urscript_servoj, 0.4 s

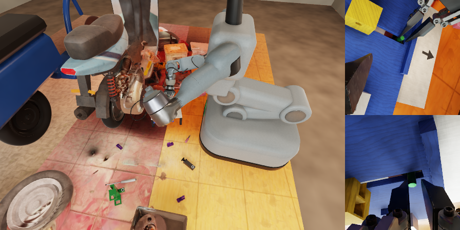R joints -59 67 4 90 150 12 73, 329 -40 124, -6 56 -82, -100 -10 1, 14. L joints -10 -38 87 -103 -91 23 12, 337 34 230, -2 -67 -74, -68 -53 50, 84. Camera 63 880 1126, 16 -63 -76, -97 -25 0
servoj([-1.0225, 1.1610, 0.0639, 1.5748, 2.6212, 0.2068, 1.2718]) # right
rq_move(220) # right
servoj([-0.1766, -0.6636, 1.5211, -1.7895, -1.5854, 0.4037, 0.2025]) # left
rq_move(44) # left

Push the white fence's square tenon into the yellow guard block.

servoj([-0.9980, 1.0078, 0.0696, 1.6848, 2.6568, -0.0415, 1.3612]) # right
rq_move(222) # right
rq_move(43) # left
